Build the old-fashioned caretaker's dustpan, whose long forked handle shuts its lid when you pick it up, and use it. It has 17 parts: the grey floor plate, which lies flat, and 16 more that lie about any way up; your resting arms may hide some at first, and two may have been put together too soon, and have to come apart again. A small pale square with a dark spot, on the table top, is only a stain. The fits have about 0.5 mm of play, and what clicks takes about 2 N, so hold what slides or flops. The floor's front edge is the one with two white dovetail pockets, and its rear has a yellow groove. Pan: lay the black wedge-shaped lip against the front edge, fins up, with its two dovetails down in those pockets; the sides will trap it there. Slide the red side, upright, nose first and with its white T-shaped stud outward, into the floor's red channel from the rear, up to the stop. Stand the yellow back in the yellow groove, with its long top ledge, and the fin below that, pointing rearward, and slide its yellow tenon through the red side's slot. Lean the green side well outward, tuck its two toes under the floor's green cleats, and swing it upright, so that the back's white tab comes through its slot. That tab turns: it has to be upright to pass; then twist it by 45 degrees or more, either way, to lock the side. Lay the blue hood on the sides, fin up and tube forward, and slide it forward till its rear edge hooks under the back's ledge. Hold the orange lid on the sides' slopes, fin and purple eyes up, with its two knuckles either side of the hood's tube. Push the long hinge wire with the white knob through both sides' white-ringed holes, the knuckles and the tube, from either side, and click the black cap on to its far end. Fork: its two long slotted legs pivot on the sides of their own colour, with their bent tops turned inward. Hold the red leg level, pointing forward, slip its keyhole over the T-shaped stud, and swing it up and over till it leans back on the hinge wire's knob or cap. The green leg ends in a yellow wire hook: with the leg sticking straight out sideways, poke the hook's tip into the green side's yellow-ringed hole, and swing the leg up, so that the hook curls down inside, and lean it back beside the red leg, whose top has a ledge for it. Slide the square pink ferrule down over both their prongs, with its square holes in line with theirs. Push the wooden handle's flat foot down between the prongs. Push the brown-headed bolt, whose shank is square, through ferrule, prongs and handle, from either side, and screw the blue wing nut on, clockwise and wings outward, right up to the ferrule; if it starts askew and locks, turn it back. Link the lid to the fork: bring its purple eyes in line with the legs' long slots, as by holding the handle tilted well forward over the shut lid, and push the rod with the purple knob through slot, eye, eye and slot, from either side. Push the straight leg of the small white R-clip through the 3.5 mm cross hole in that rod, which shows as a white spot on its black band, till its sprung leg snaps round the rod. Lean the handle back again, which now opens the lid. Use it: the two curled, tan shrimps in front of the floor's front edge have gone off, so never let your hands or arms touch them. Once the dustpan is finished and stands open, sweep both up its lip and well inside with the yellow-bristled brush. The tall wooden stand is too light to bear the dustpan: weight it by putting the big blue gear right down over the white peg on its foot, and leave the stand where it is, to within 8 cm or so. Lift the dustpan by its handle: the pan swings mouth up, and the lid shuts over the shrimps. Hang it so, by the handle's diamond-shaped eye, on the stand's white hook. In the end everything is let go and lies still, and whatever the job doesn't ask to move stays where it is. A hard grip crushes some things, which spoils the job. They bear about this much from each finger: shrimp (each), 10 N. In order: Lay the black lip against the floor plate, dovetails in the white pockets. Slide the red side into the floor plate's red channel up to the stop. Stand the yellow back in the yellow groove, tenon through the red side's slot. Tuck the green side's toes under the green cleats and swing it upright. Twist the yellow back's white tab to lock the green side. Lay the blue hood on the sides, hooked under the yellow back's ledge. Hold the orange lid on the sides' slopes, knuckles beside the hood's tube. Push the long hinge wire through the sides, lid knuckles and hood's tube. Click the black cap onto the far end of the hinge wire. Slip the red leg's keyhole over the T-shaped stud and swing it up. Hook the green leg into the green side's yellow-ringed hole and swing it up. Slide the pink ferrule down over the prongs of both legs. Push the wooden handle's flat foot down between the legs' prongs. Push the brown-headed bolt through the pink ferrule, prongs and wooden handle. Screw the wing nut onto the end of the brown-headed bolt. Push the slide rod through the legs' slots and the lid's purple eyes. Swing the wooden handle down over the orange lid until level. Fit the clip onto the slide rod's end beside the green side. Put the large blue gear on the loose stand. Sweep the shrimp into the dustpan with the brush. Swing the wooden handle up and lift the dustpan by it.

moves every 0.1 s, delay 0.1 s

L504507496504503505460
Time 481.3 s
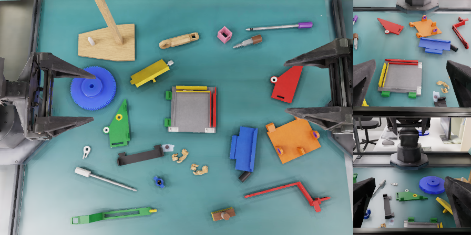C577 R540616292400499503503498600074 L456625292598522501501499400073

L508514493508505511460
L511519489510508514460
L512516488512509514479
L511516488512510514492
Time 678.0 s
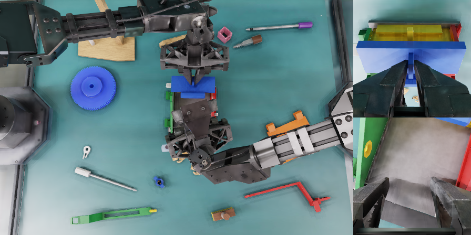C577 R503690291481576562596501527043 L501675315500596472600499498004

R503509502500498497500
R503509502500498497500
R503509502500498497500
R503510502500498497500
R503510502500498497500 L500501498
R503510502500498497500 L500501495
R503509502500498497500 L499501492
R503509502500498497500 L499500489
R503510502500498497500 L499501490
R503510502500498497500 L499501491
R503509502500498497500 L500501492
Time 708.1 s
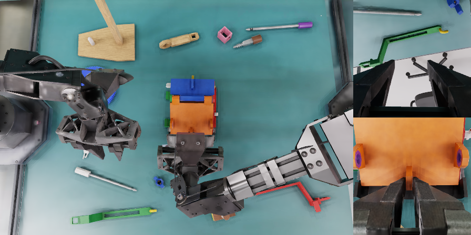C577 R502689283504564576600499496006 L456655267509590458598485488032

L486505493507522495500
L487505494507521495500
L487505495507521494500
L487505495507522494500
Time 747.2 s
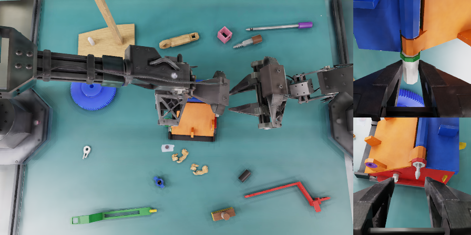C577 R525671301416555496490491599032 L485677307479597510495509401013

R512504472502481504500
R514508470501481502500
R518513469499480500500
R520515468497480499500
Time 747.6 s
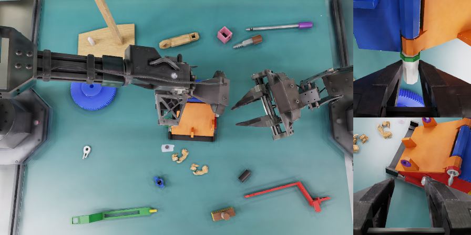C577 R527672291416551480469487594032 L485677307479597510495509401013

R522517467496481497500
R524517466495482497500
R518513477496488497500
R517513478496489497500
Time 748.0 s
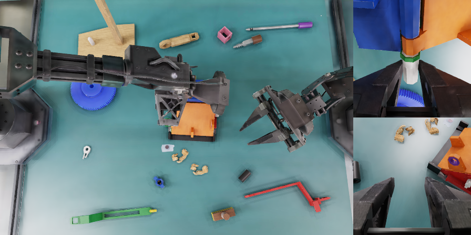C577 R534677280425550458447491584032 L484677307479597510495509401013

R517513478496489497500
R518513478496489497500
R515510483497492497500
R512510486498494497500
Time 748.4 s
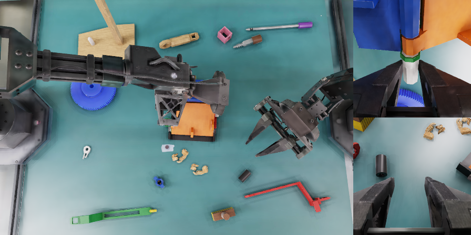C577 R537680274430550448438494578032 L484677307479597510495509401013

R510511487498495497500
R509512488498496497500
R508510490498497498500
R508508491498497498500
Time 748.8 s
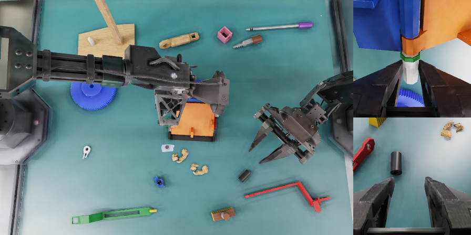C577 R539683270435550443433496574032 L484677307479597510495509401013

R507508492498497498500
R507508493498497498500
R507507493499498498500
R505505495
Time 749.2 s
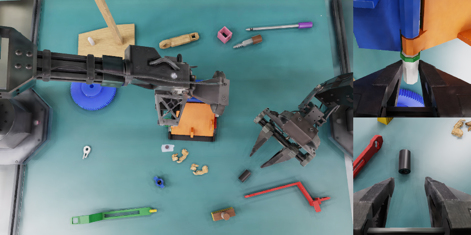C577 R540685268437550440430498572032 L484677307479597510495509401013

R505504496
R505503498
R505502498
R504502499
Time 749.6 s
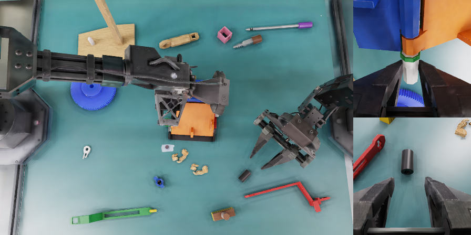C577 R540685267437550440430498572032 L484677307479597510495509401013

R505502499
R504502499
R503502499
hold
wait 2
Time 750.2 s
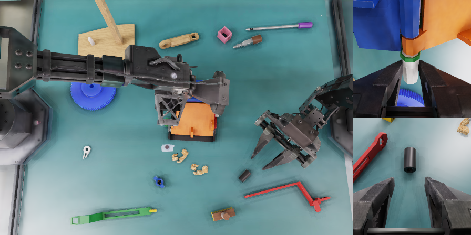C577 R541686267438550440430499572032 L484677307479597510495509401013

hold
R496494502501506497500
R492489504503512493500
R490484505503516492500
R489483507502519492500
R488481509500520493500
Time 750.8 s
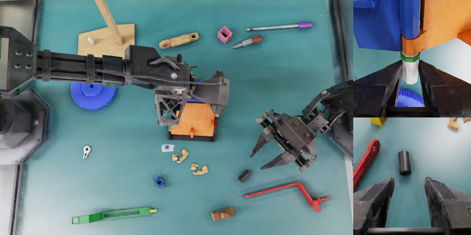C577 R540683267435557450441504581032 L484677307479597510495509401013

R487481509499520494500
R485480510497521495500
R484479509496521496500
R484479508495521496500
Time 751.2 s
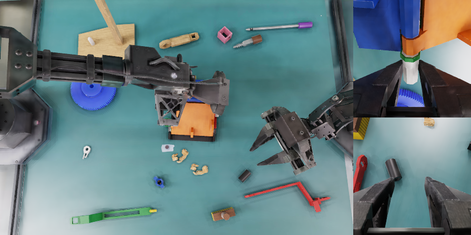C577 R538678270430564467467513594032 L484677307479597510495509401013

R484478507494521496500
R484479506493520497500
R485479506493520497500
R486480505492520497500
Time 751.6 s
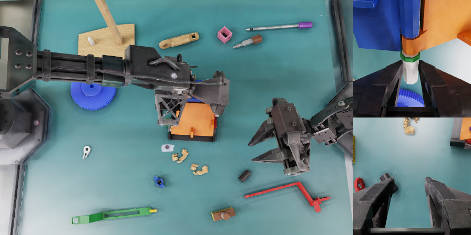C577 R536674272429567478489521597032 L484677307479597510495509401013

R487480505492520497500
R487480504492520497500
R487481503491520496500
R487481502491520497500
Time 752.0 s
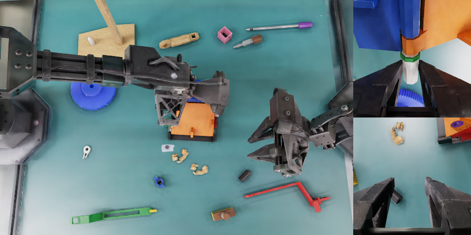C577 R535670273430570488515531594032 L484677307479597510495509401013

R488482501492519497500
R489482501493518497500
R490483500493519497500
R490484500492520496500
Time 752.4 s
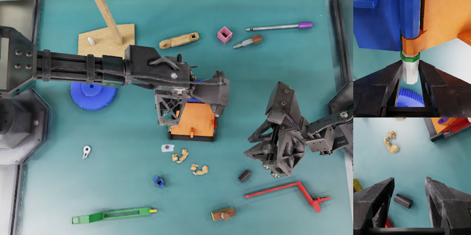C577 R534667273434575499543539581032 L484677307479597510495509401013

R491486498493519496500
R491488498493519495500
R491489497493519495500
R491489497493519495500
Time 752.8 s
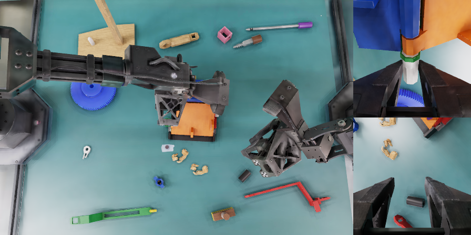C577 R533665272440580506562542567032 L484677307479597510495509401013

R492490497494519495500
R492491495495519495500
R493492495495519494500
R493493494495520494500
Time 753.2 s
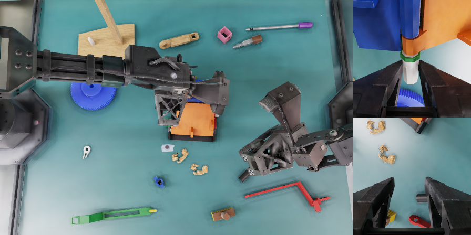C577 R533665270451586513581539544032 L484677307479597510495509401013

R493494494496520494500
R494495492497520494500
R493494491497519494500
R494495491497520493500
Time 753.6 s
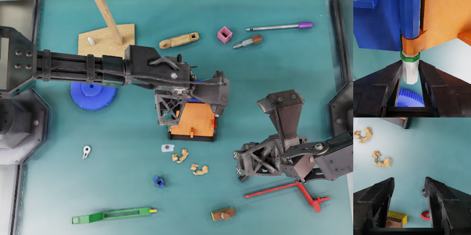C577 R532665267463591519592533522032 L484677307479597510495509401013

R494496492498520493500
R494498491499520493500
R494499490499520494500
R495500489500520493500
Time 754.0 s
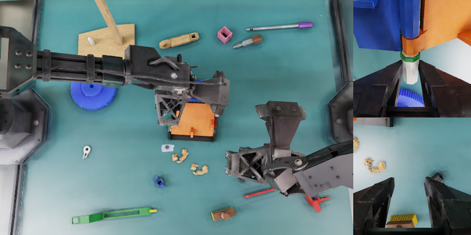C577 R532667263480595524597522495032 L484677307479597510495509401013

R495500490501520493500
R495501489502519493500
R495502489502519493500
R495504488503520492500
